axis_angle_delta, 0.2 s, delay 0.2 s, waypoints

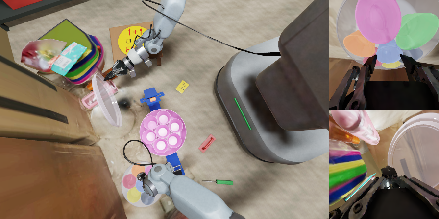R 567 -415 207, 96 19 -20, -11 92 37, 1. L 599 129 68, 42 12 -90, -26 96 1, 65. Camera 418 -16 937, -8 -19 -98, -92 39 0

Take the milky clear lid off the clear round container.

right position: 0.1 -0.1 0.0; rotation: -0.16 -0.44 -0.89 0.2; gripper: 0.0
left position: 0.1 -0.2 0.0; rotation: -0.31 -0.51 -0.80 0.3; gripper: 7.9
